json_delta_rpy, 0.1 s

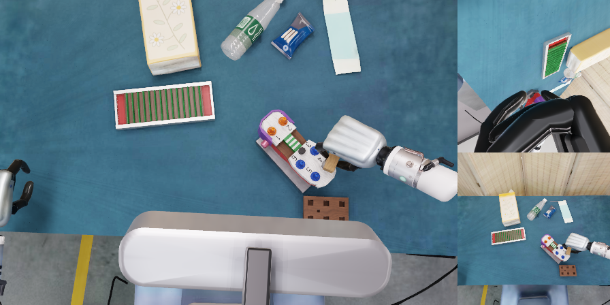R 383 -218 156, -40 28 -87, 56 83 0, 21, tips -22 103 110, -42 122 137, -43 79 92, -54 79 74, -68 84 61. L 320 420 187, 42 -61 -67, 88 9 47, 17, tips 29 97 114, 53 115 133, 49 78 87, 63 78 74, 72 83 55. Camera 209 1 1117, 19 1 -98, 3 -100 0

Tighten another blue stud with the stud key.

{"right": {"position": {"x": -0.2, "y": 0.2, "z": 3.9}, "rotation": {"roll": 0.1, "pitch": 0.1, "yaw": -0.1}, "grip": 0.00}}
